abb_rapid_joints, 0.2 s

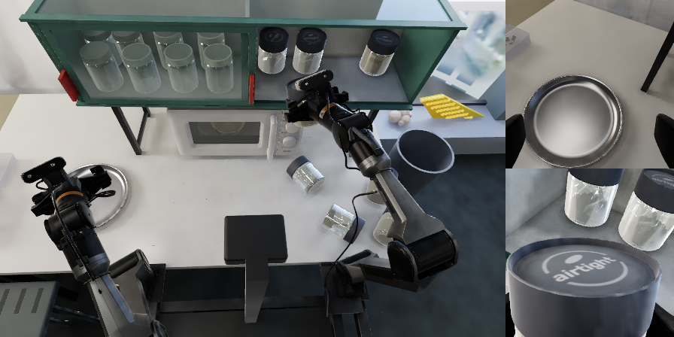R joints 18 73 -71 -5 30 -2, 380 -161 361, 85 27 -44, 35 -93 12, 85. L joints 38 31 -44 0 50 0, 165 406 290, 71 45 -55, 55 -84 1, 98. Camera -197 -5 918, 54 -3 -84, -1 -100 2
T_ROB_R: MoveAbsJ [18.4,73.0,-71.4,-4.8,29.6,-2.2], vmax, fine, tool0;
T_ROB_R: g_MoveTo 84.7;
T_ROB_L: MoveAbsJ [37.8,31.2,-43.8,0.1,50.2,-0.1], vmax, fine, tool0;
T_ROB_L: g_MoveTo 98.4;

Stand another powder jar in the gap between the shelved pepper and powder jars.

T_ROB_R: MoveAbsJ [9.3,74.3,-69.3,-4.8,14.9,1.1], vmax, fine, tool0;
T_ROB_R: g_MoveTo 44.4;
T_ROB_L: g_MoveTo 99.2;
